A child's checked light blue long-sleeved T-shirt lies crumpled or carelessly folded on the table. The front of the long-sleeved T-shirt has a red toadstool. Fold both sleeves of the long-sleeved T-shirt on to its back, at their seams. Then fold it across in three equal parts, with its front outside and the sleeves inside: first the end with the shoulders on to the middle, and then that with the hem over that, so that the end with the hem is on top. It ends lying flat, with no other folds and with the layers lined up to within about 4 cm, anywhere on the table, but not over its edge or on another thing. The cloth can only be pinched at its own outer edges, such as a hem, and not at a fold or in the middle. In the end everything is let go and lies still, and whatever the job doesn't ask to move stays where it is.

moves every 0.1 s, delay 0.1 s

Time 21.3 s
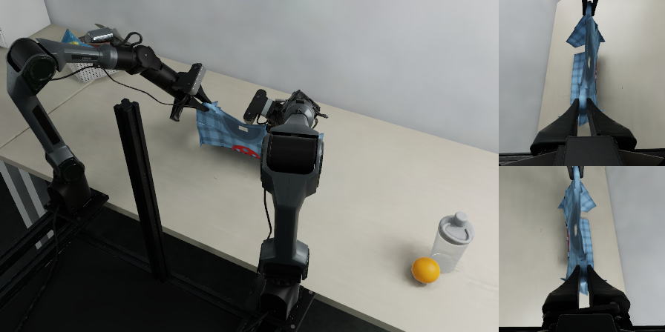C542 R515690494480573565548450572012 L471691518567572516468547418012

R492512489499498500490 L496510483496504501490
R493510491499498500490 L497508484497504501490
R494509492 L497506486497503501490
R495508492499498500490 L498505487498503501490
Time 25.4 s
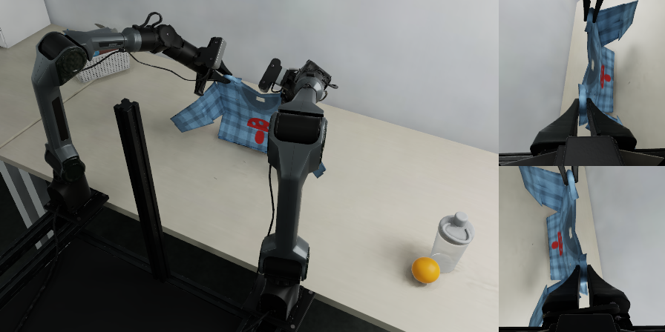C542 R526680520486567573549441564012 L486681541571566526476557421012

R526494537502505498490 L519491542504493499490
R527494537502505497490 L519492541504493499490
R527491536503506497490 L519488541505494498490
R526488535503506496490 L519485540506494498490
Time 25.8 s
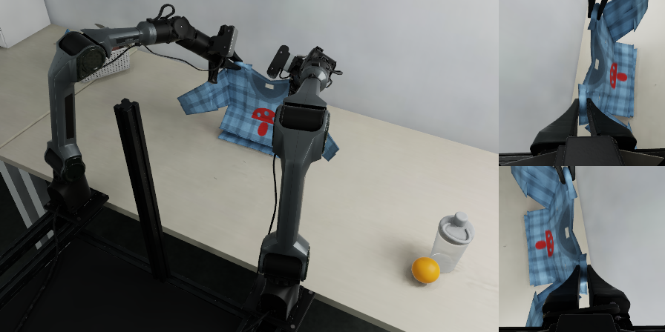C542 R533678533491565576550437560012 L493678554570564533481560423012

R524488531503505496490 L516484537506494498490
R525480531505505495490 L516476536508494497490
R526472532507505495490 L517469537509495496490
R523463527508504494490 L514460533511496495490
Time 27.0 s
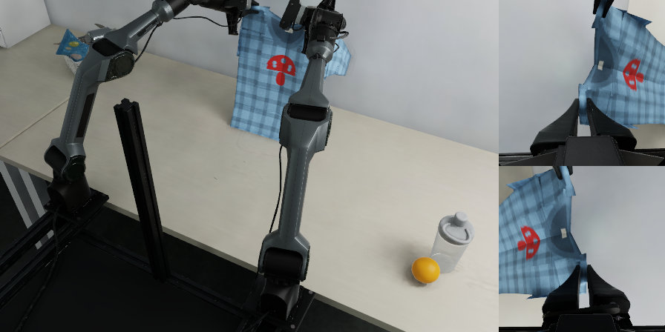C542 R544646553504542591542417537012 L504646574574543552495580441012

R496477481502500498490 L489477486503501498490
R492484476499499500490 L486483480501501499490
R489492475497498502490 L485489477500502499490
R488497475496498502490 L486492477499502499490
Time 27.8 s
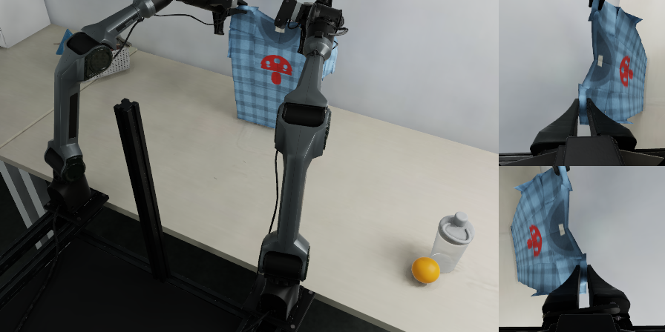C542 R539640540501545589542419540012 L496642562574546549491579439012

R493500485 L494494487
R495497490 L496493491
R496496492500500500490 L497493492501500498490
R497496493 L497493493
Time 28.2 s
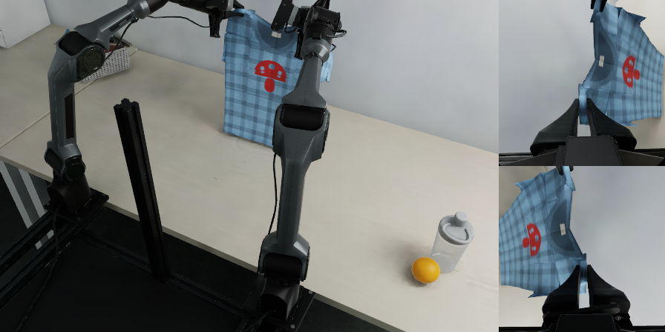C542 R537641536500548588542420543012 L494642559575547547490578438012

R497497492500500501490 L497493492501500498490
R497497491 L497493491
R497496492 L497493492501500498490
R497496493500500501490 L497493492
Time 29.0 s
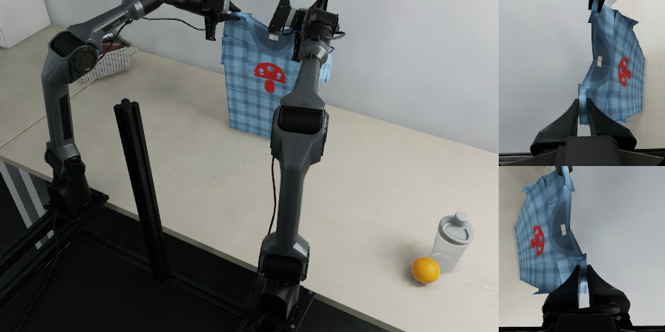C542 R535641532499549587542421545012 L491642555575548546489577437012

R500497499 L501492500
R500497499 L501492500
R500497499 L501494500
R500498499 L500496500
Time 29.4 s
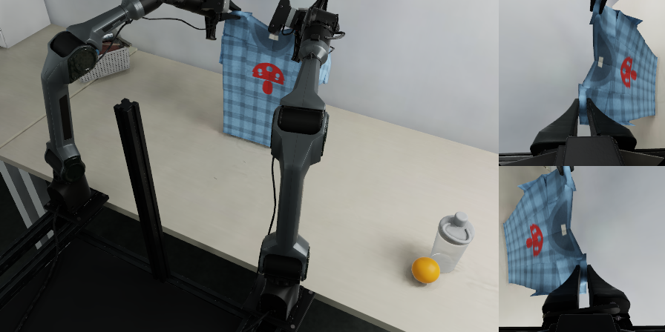C542 R535641532499549587542421545012 L492641555575547546490578438012

R500498499 L500498500
hold
hold
hold
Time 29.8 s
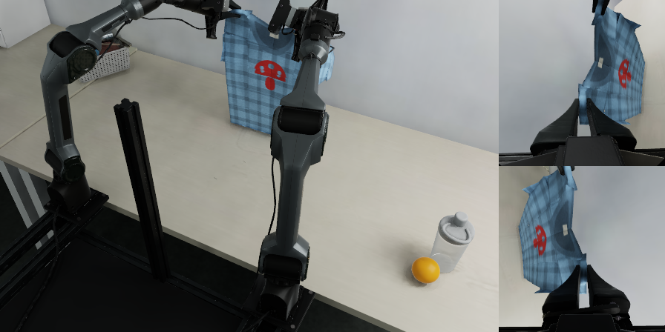C542 R535641532499549587543421544012 L492640554575546547491578438012

hold
hold
hold
hold
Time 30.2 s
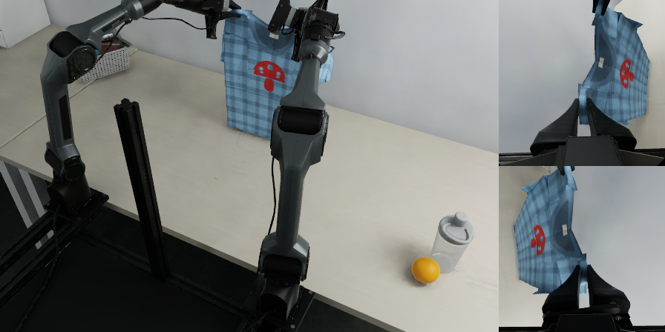C542 R535641532499549587543421544012 L492640554575546547491578438012

hold
hold
hold
hold
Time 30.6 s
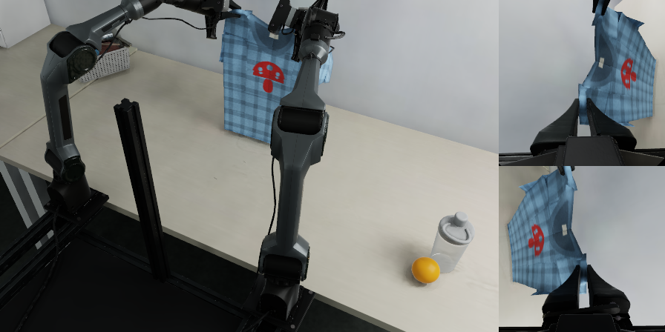C542 R535641532499549587543421544012 L492640554575546547491578438012

hold
hold
hold
hold
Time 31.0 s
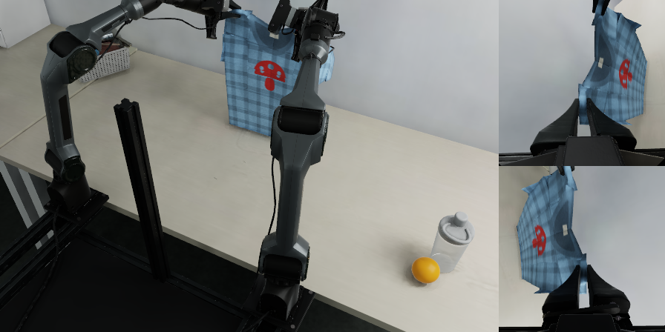C542 R535641532499549587543421544012 L492640554575546547491578438012

hold
hold
hold
hold
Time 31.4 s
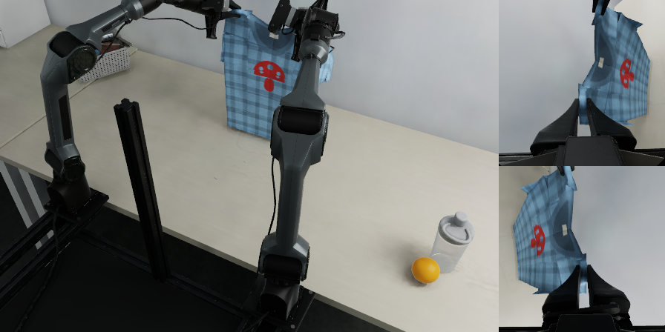C542 R535641532499549587543421544012 L492640554575546547491578438012

hold
hold
hold
hold
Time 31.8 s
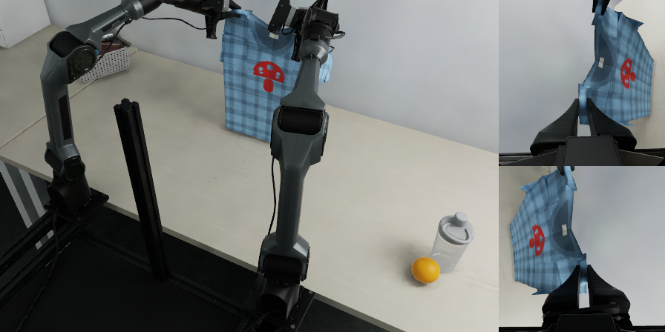C542 R535641532499549587543421544012 L492640554575546547491578438012

hold
hold
hold
hold
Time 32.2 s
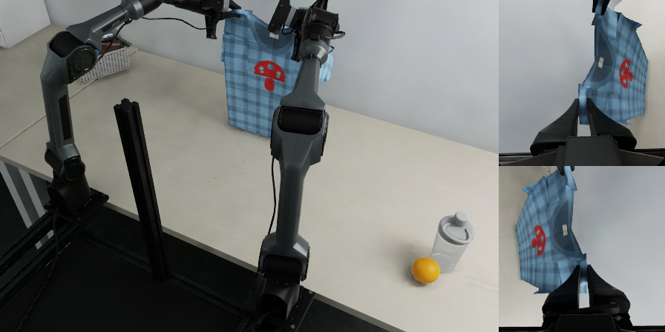C542 R535641532499549587543421544012 L492640554575546547491578438012

hold
hold
hold
hold
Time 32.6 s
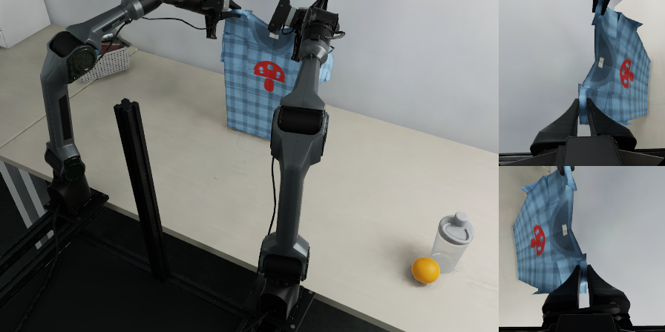C542 R535641532499549587543421544012 L492640554575546547491578438012

hold
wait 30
R497503494 L496503494499500501490
R493505487498499501490 L493505488498501501490
R490508483 L491507483497501501490
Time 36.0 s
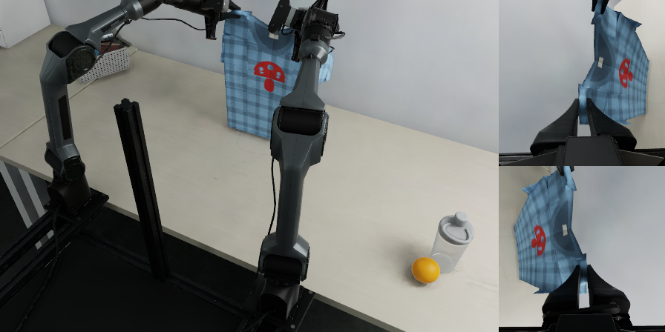C542 R534641531499549587543422545012 L491641553575547547491577437012

R490509483498499501490 L490507481498501501490
R489513482497499501490 L490508480497502501490
R489514482497499502490 L490510480497502501490
R488517482497499502490 L490513480497502501490
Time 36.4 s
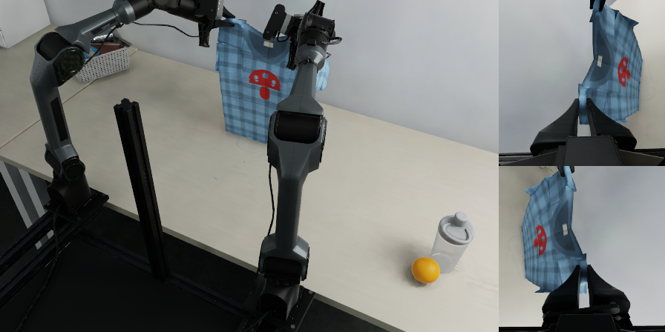C542 R531643524497552585543424548012 L487644547575550544488575435012

R489518482497499502490 L490515479497502501490
R489522482497499503490 L491519479496502502490
R489526482496499503490 L491522480496502502490
R489529483496498503490 L491525480496502502490
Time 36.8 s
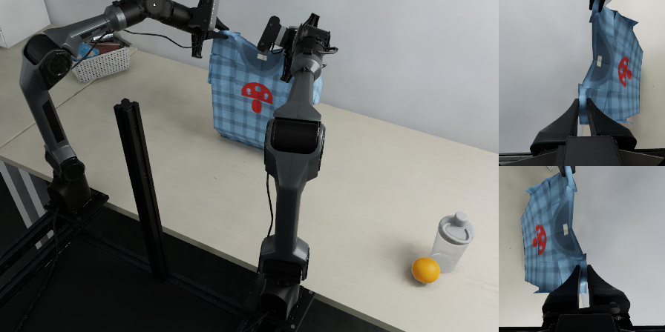C542 R527649517495556583545427552012 L484650540574553541485572432012

R489531483496498502490 L491527480496503502490
R488532481496498502490 L490529478496503502490
R487533478496498502490 L489529476495503502490
R485533476495498503490 L488529474495503502490
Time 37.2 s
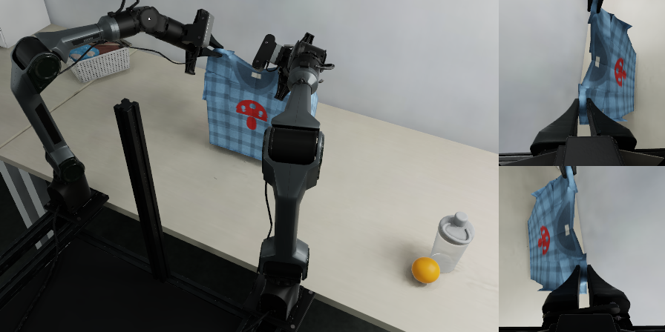C542 R523658510492560580546431556012 L480659533573558536482568429012

R485533475495498503490 L487529473495503502490
R490523484497498502490 L491519481497502501490
R490525484496498502490 L492521482496502502490
R489530483495498502490 L491526481495503502490
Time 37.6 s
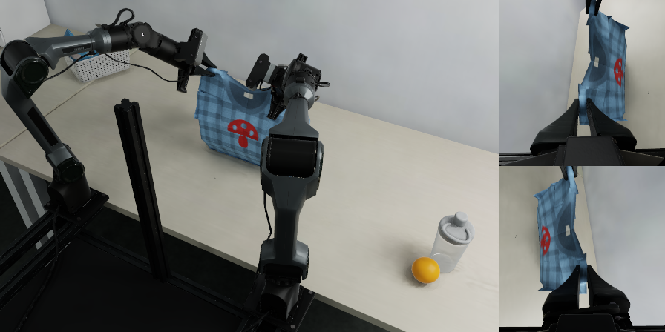C542 R519667502488564576547436561012 L476668525572561531478563426012

R491527485496498501490 L493524483496503502490
R490530483495498502490 L492527482495503503490
R489533481495498503490 L491529480494503503490
R490531483495498502490 L491526481494503503490
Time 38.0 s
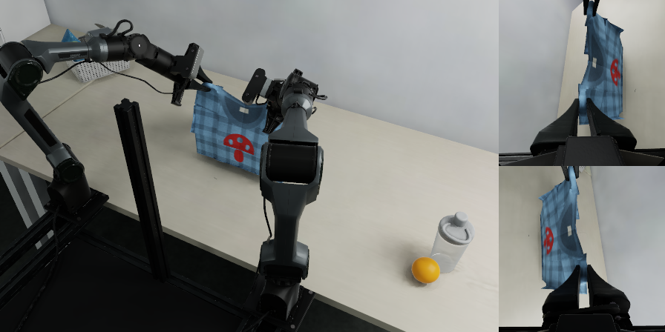C542 R516675496485567572548441565012 L473676519571565526475559423012

R489532480494497502490 L490528479493504504490
R488532478493497503490 L489529476492504504490
R487531478494497503490 L489528476492504505490
R486533477493497503490 L488530474491505506490
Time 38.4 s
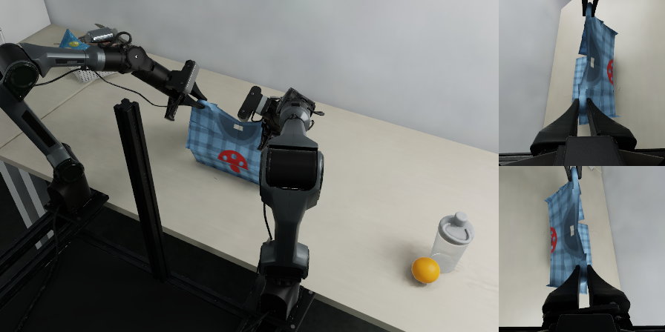C542 R512685489481572567548447570012 L469686513569570519470552420012

R486535476493497503490 L488532473490506506490
R487536476492497503490 L488534472489506507490
R485534474492496502490 L487532468489507507490
R482532472493496502490 L486531465489508507490
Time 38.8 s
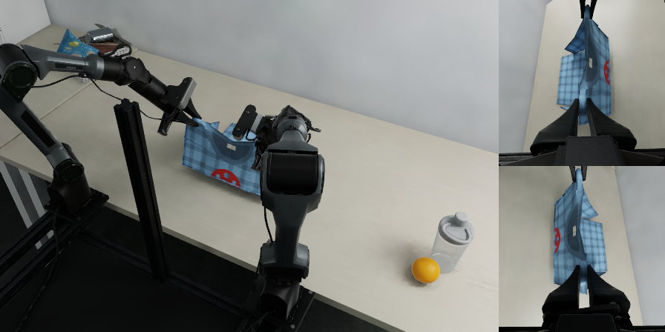C542 R508695481476576560547455576012 L465695505565575509464542417012

R481530471493495502490 L486530464490508507490
R481531470492495502490 L485529463491508508490
R482531470491494502490 L485529464492508508490
R484530471490494502490 L485527466492508507490
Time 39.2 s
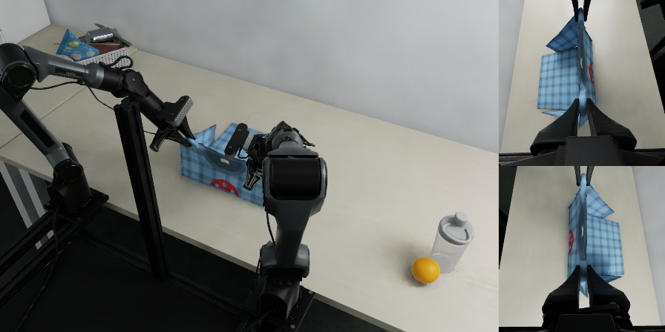C542 R502703472471580553544462581012 L461704495560580498455532417012

R489523478492496501490 L488520475494506505490
R491521481492496501490 L490518479494506505490
R492521482492496501490 L491518482494505506490
R492522482491496501490 L492518482494505506490
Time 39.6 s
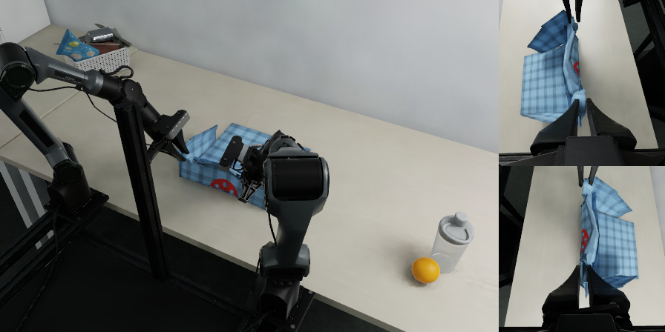C542 R498709467468582547541468585012 L458710488556582492449526418012

R493523483491496501490 L492518484494504506490
R494521484491497501490 L493516485494504505490
R494519485492497501490 L493515487494503505490
R494518485492497501490 L493514487494503505490
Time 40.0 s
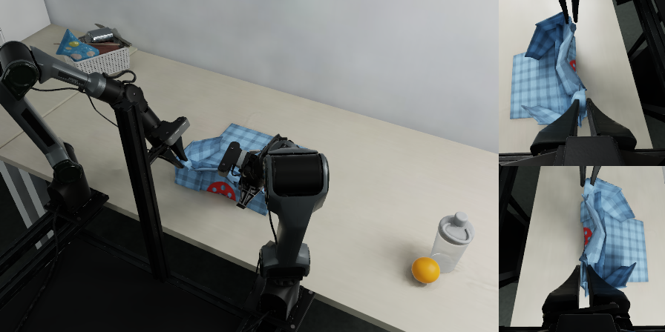C542 R497712464466584542540472587012 L457713486553584488447522418011

R495518485492497501490 L492514487495504505490
R495518485492497501490 L492514487495504505490
R495517485493497501490 L492513487495504505490
R496515486494498501490 L494510489495503504490
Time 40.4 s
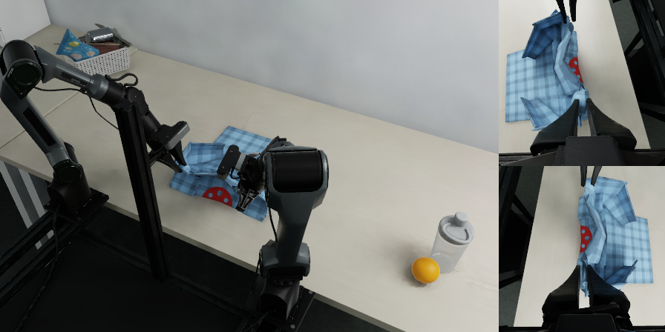C542 R496714463465585539539475589012 L456716484551585486445519419011

R497513487494498501490 L495508490495502504490
R498512489494498500490 L495507491496502503490
R498512489494499500490 L495507491496502503490
R498511489494499500490 L495507491496502503490
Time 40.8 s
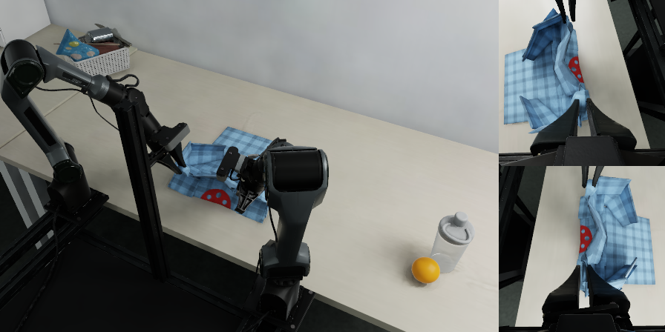C542 R496715462465585539538475589012 L456716484550585485444519419011

R498511489495498500490 L495507491496502503490
R499510490495499500490 L495506492496502503490
R499509491496499500490 L495505494497501503490
R499508492496499500490 L496503495497501502490
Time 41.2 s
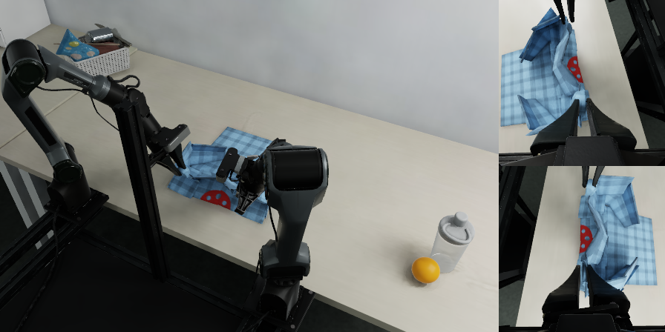C542 R495716462465586538538476590012 L456717483549585483443517420011

R499507493497499500490 L496503496498500502490
R499505494 L497503496
R499504495 L497503498
R499503495 L497502498
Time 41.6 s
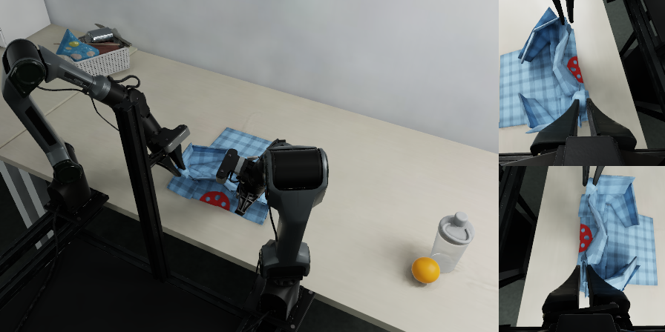C542 R495716461465586537537476590012 L456717482549585482442516420011

R499503496 L497502498
R499503496 L498502499
R499503496 L498502499
R499503496 L498501499
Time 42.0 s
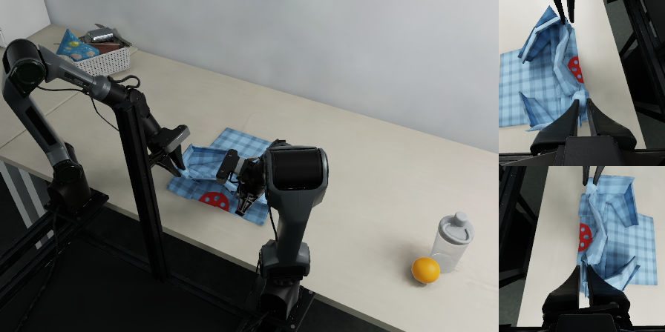C542 R495716461465586537537477590012 L455717482549585482443515419011

R499502497 L498501499
R499502497 L499501499
R499502497
R499501498
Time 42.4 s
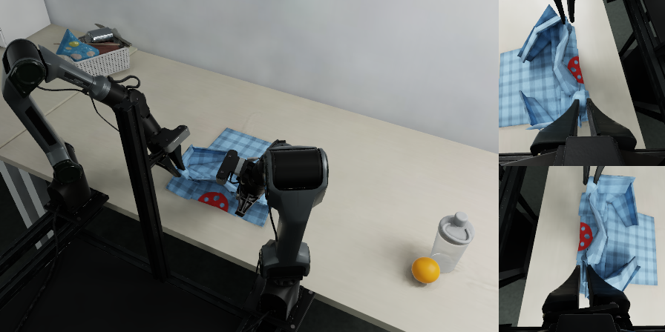C542 R495717461465586537537477590012 L455717482548586482443515419011

R499501498
R499501498
R499501498
hold
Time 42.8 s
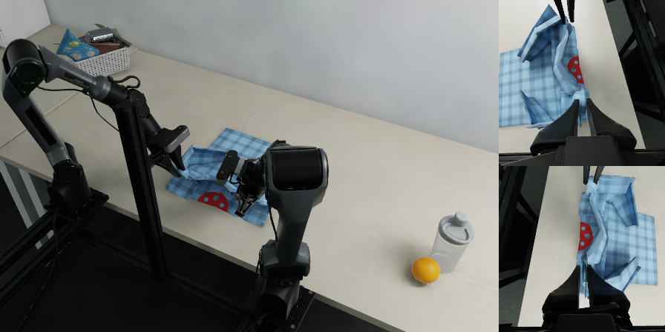C542 R495717461465586536537477590012 L455717482548586482443515419011

hold
hold
hold
hold
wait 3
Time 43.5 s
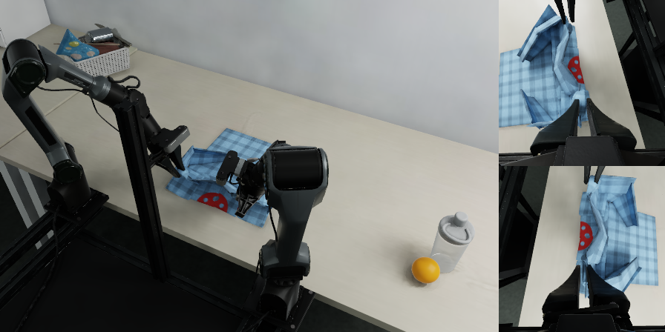C542 R495717460465586536537478590012 L455717482548586482443515419011

hold
R501498503
R503494509504501500490
R503492511505502499490
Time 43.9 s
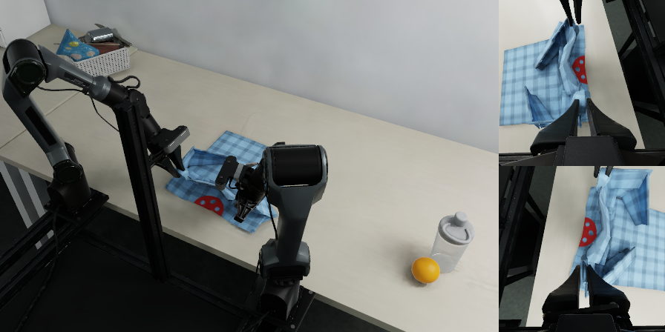C542 R494720457463588530536483592012 L455717481548586481442515420011

R502493511504501499490
R503493510504502499490
R503494508504501499490
R502497505
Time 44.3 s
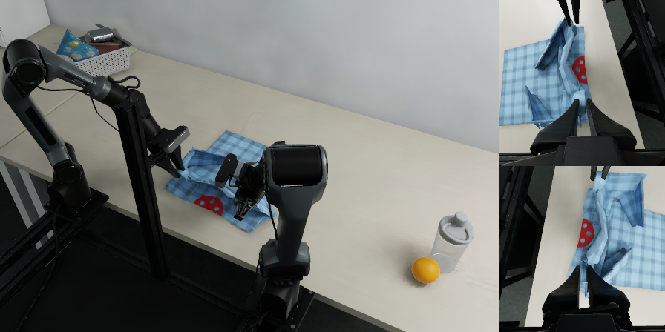C542 R494719458463588532536482591012 L455717481548586481442515420011

R501497503
R501498502
hold
hold
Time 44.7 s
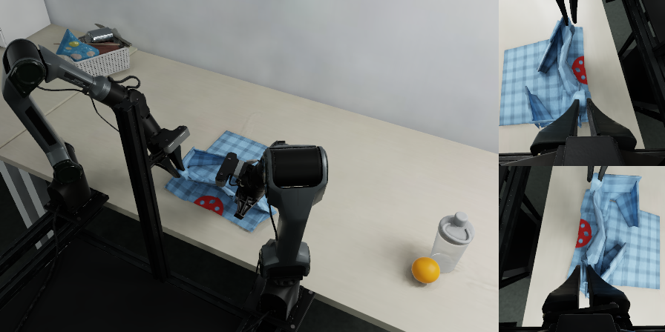C542 R495718459464587533537480591012 L455717481548586481442515420011

hold
hold
hold
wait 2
R504487504504504500490 L501486506502495496490
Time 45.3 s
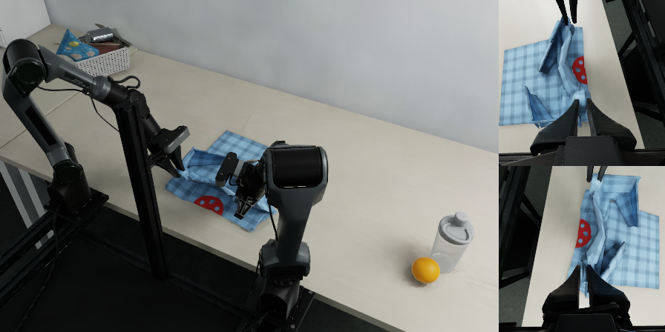C542 R495718459464587534537480591012 L455717481548586481442515420011

R508473508508508501490 L502473511503491492490
R508463507507510502490 L502462512503488491490
R507461504503510503490 L506453512504489490490
R502461496496508505490 L507447508503490492490
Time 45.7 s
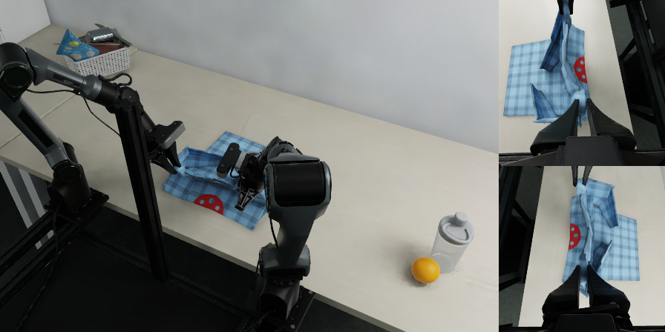C542 R497709462466583544543472586012 L452713482550585485450514415011

R498462490490506506490 L508442505502492493490
R498476491491504505490 L509454505503495493490
R500490493493502503490 L510467505504498493490
R501499496496502501490 L511477506505500493490
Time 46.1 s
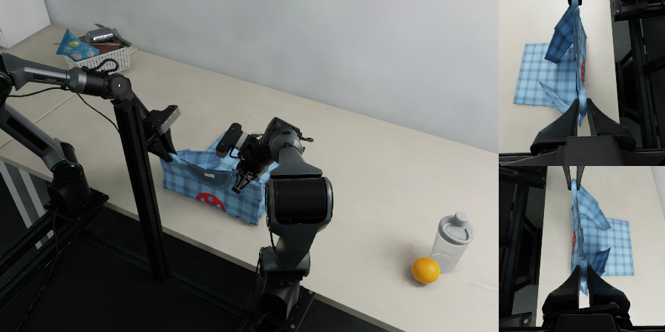C542 R496697461464584541548479585012 L451703481551585487458512410011

R501501497 L513478507505500492490
R501501498 L513478508505501491490
L514478508505501491490
L511482506505501492490
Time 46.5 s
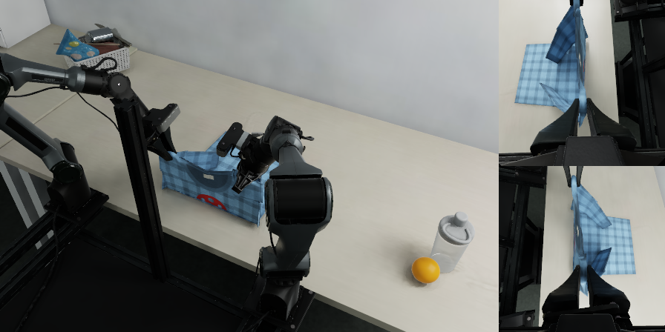C542 R497697460465585540549480585012 L451701481552585488458513410011

L508488504503500495490
L505493503502499497490
L503497502
L501499501
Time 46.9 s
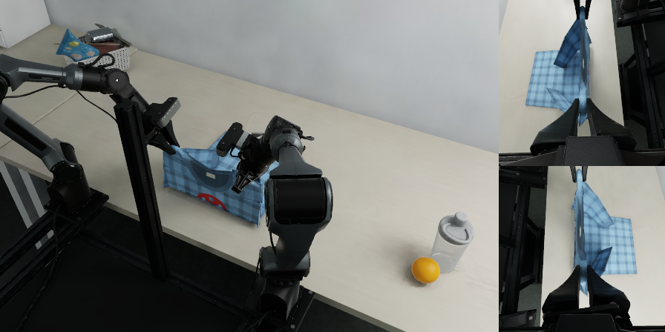C542 R496697460464585539549481585012 L453698483556582490458518411011

hold
hold
hold
hold
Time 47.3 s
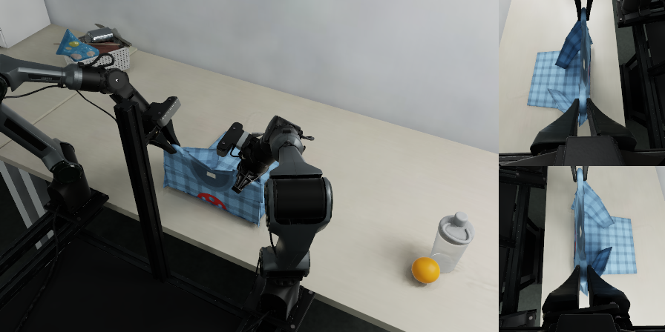C542 R497697460464585539549481585012 L454698483556582491459519411011

R496504492498498501490 L495505492498502501490
R491509485497497501490 L491509485497504502490
R487511478496495502490 L487511478496506503490
R485511473495494502490 L485512474496507504490
R485510474496495501490 L484512474497506504490
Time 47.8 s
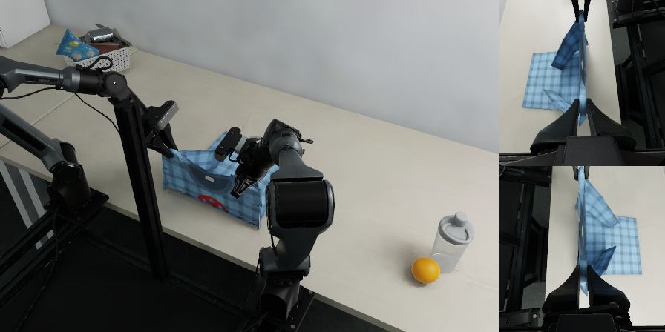C542 R495699456463586536547484587012 L452699479556582488456517412011

R486509477497496501490 L485511477498505504490
R488509480498497501490 L487511481498504504490
R493507487 L490508489499502503490
R495506490499498500490 L492508492500502502490
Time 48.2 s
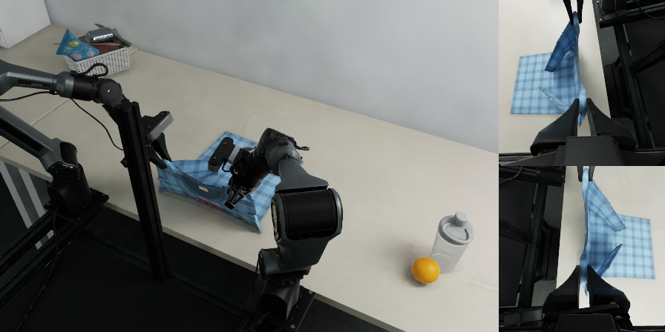C542 R491701449461586532544487589012 L449701472553583483450514415011

R496506492 L492507493
R495506491500498499490 L492508493500502502490
R495506491 L492508493
R495506492 L493508493501501502490
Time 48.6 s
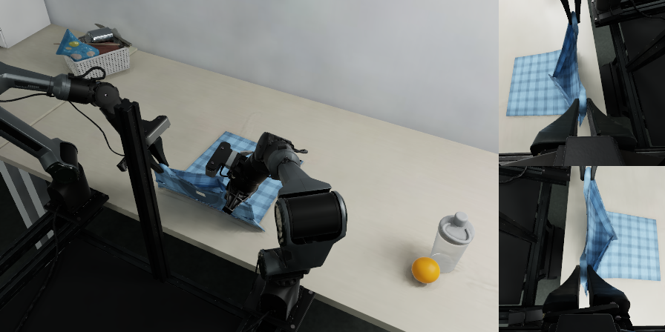C542 R490702447460587530542488590012 L447702469552583481448514416011

R496506492501499499490 L493508493501501502490
R497505494 L494507496
R499503497 L495505499
R499503499 L496504500
